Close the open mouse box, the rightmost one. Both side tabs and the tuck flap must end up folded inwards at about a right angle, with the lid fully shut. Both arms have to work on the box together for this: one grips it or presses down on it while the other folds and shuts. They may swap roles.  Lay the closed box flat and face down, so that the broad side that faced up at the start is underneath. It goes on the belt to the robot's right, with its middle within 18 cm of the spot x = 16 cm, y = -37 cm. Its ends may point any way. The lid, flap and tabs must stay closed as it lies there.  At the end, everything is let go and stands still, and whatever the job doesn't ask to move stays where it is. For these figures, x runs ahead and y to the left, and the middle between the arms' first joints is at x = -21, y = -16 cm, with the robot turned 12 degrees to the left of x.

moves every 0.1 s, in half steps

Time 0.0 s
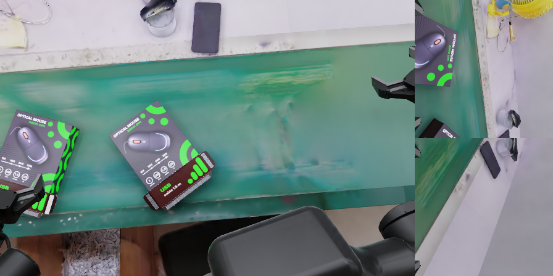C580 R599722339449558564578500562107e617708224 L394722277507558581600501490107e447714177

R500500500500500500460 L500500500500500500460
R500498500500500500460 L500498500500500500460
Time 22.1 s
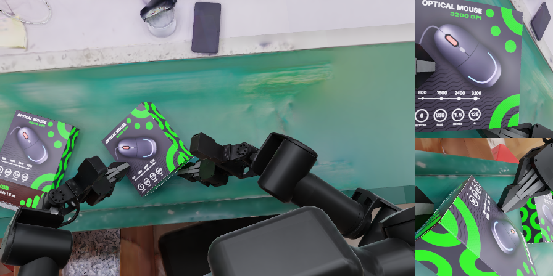C580 R482757275424564489509528595000e593719239 L446754280554570546564501423000e418692172

R509502490e519496506 L494516492
R509502492 L494516492
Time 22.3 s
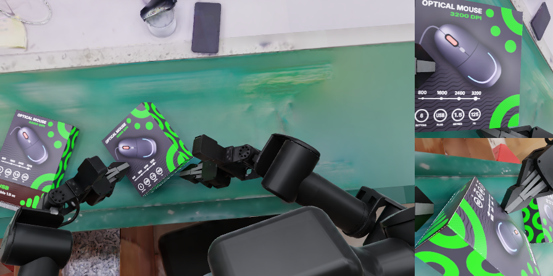C580 R484758274424564489510528596000e595718239 L446754280554570546564501423000e418692172

R505498491 L494516492
R506500487 L495516490
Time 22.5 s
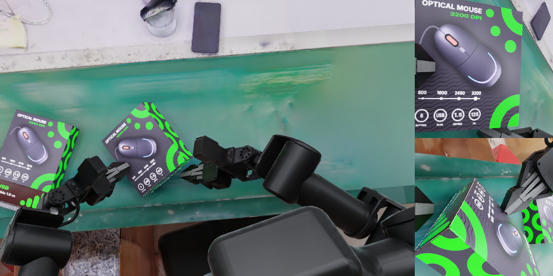C580 R484758273424564489510528596000e595718238 L446754280554570546564501423000e418692172

R506500489 L495516490
R502502492 L494516492
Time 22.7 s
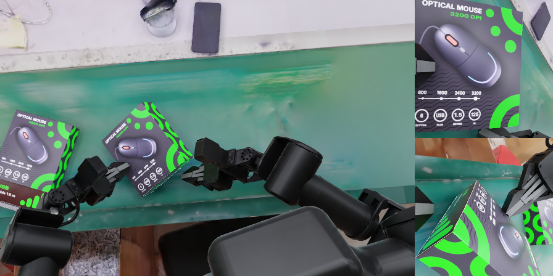C580 R485757273424564489509528596000e596718238 L446754280554570546564501423000e418692172

R501500498 L494516492
L494516492
L494516492
L495516490
L495516490
L494516492
L494516492
R507494498492512506540 L494516492
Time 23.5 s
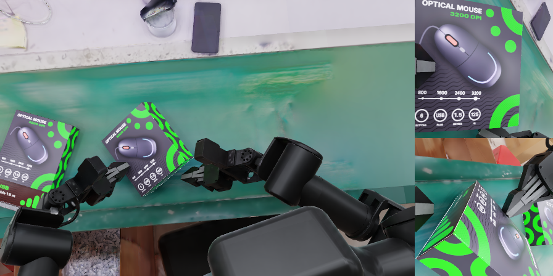C580 R485757272423563489511529595004e596718236 L446754280554570546564501423000e418692172

R513486498483522513540 L494516492
R518484497480526517540 L495516490
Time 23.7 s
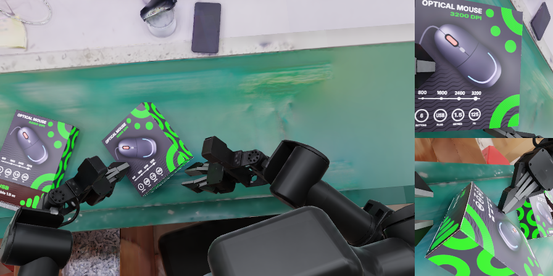C580 R486756272420560491515534593028e597718232 L446754280554570546564501423000e418692172

R519484500481528515540 L495516490
R517484499479528514540 L494516492
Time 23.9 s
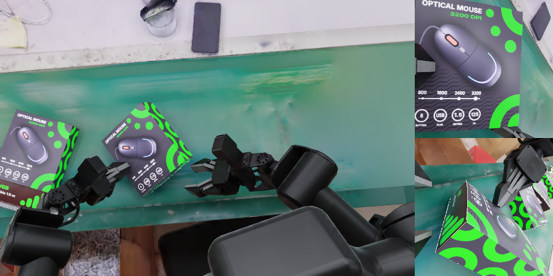C580 R488754272415553496523543587061e597717223 L446754280554570546564501423000e418692172

R517482499480526517540e510484444 L494516492
R516484503480526517527e513484452 L494516492
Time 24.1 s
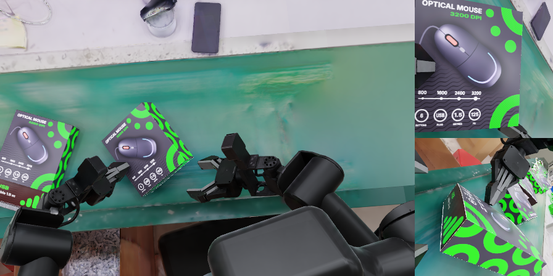C580 R489751272412547500528551581087e598715217 L446754280554570546564501423000e418692172

R517490506481526515514 L494516492
R510490507481528515500 L495516490
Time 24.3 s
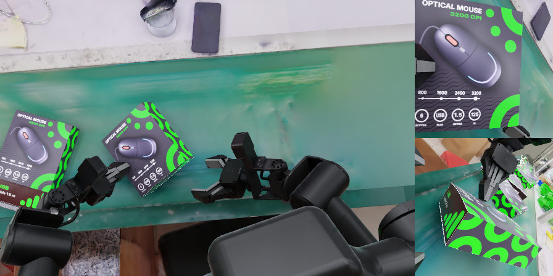C580 R490750272410543505532558575095e597714211 L446754280554570546564501423000e418692172

R508492509478528516500 L495516490
R505492512478526516500e501488471 L494516492
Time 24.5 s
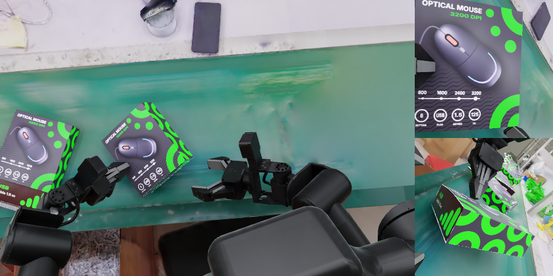C580 R490748273408537511535566567096e595712206 L446754280554570546564501423000e418692172

R503496516479526514500e508490482 L494516492
R505502518481526513500 L494516492
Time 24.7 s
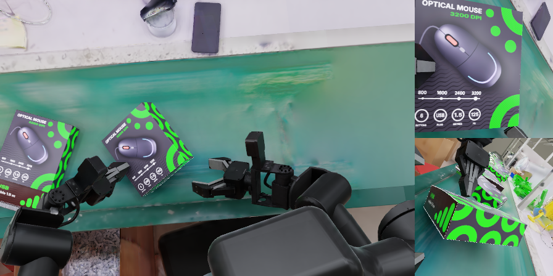C580 R491748275407534516536571561096e596711205 L446754280554570546564501423000e418692172

R498502518481526515500 L494516492
R496502520478526516500e485494481 L495516490
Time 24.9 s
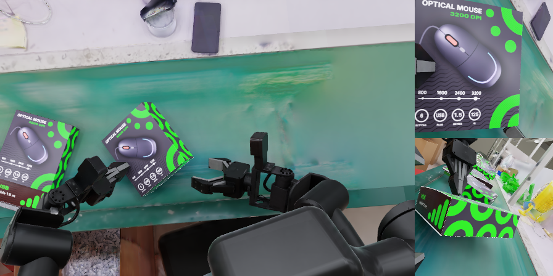C580 R490747277407529524537579549096e593710201 L446754280554570546564501423000e418692172

R495502523478528516500e492496491 L495516490
R491506522481526515500 L494516492
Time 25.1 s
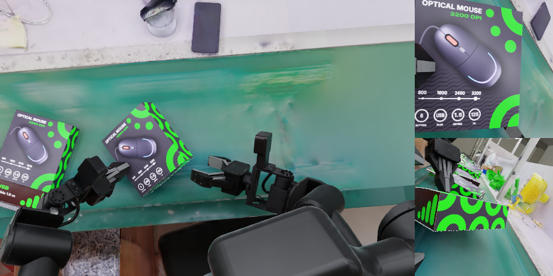C580 R490747280409526531537584540096e592710200 L446754280554570546564501423000e418692172

R485504520480524517500 L494516492
R478506522486518512500e480506504 L495516490
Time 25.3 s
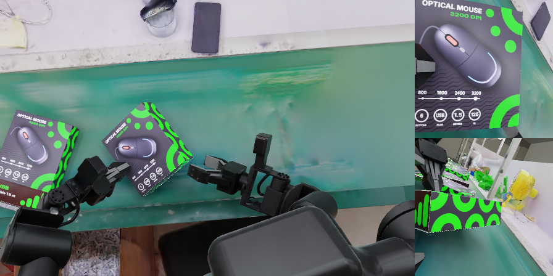C580 R488747282410523537535588531096e588710199 L446754280554570546564501423000e418692172

R476510522492512506500e495512522 L494516492
R472506514495504503500 L494516492
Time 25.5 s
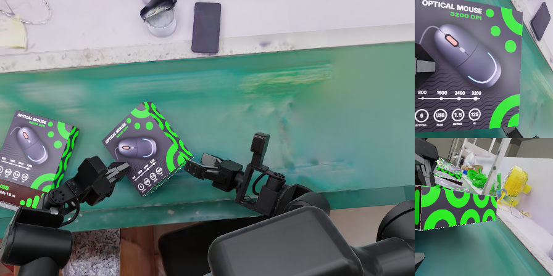C580 R486748284411522540535590528096e588711200 L446754280554570546564501423000e418692172

R480502508 L495516490
R485500508 L494516492
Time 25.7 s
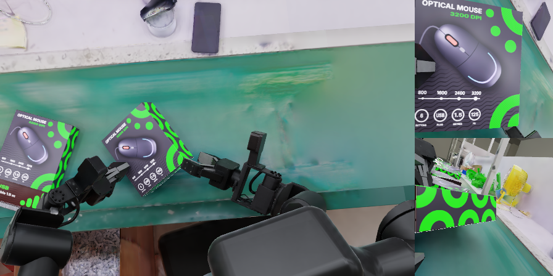C580 R484748285411522540535590527096e587712202 L446754280554570546564501423000e418692172

R486504506e523512533 L494516492
R484504505e531514540 L495516490
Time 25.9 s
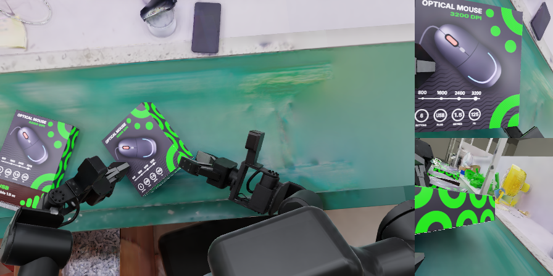C580 R483749286411522540535590526096e588713204 L446754280554570546564501423000e418692172

R485506501 L495516490
R484502503 L494516492
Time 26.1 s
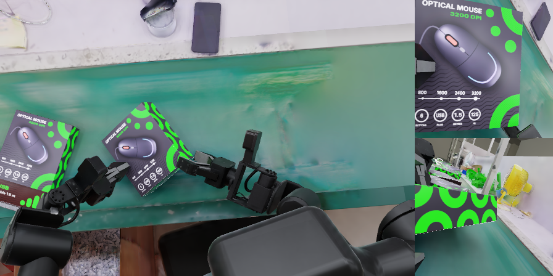C580 R482749286411522540535590527096e590714207 L446754280554570546564501423000e418692172

R487502506e515508530 L494516492
R487502506e522510536 L495516490
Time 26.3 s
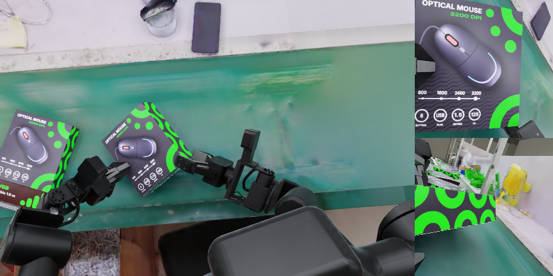C580 R481749287411522540534590526096e591714209 L446754280554570546564501423000e418692172

R491504503 L494516492
R494502500 L494516492
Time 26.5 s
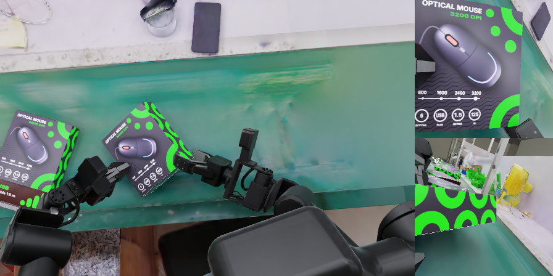C580 R480749287411522540534590527096e592715211 L446754280554570546564501423000e418692172

Re507502511 L495516490
Re508502509 L494516492
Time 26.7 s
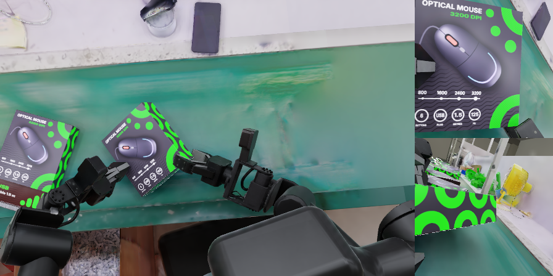C580 R480749287411522540534590527096e593715212 L446754280554570546564501423000e418692172

L494516492
L495516490
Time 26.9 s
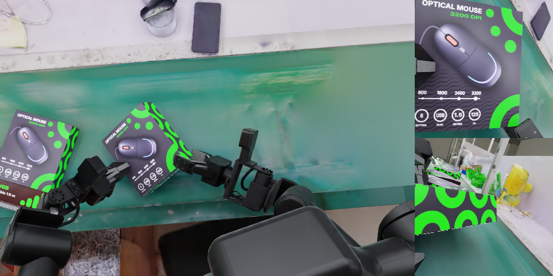C580 R480749287411522540534590527096e593715212 L446754280554570546564501423000e418692172

L495516490
L494516492
L494516492
L495516490
L495516490
R500500500500502500460 L494516492
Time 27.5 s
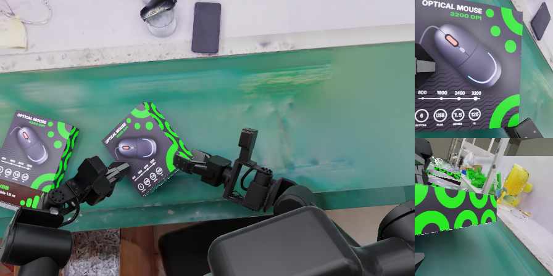C580 R480749287411522540534590527091e593715212 L446754280554570546564501423000e418692172

R500500500500502500460 L494516492
R500500500500500500460 L495516490
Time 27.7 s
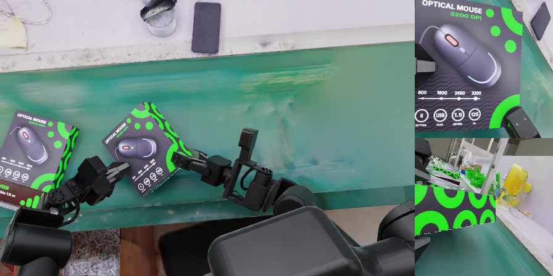C580 R480749287411522540535590527062e593715212 L446754280554570546564501423000e418692172

R500500500500500500460 L495516490
R500500500500500500460 L494516492
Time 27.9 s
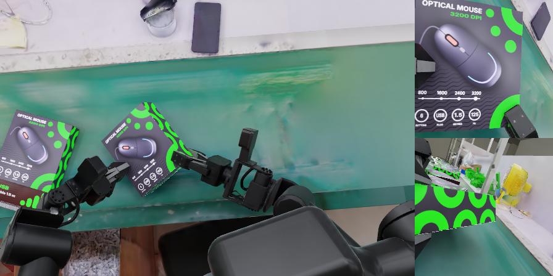C580 R480749287411522540535590527057e593715212 L446754280554570546564501423000e418692172

R500500500500500500460 L494516492
R500500500500500500460 L494516492
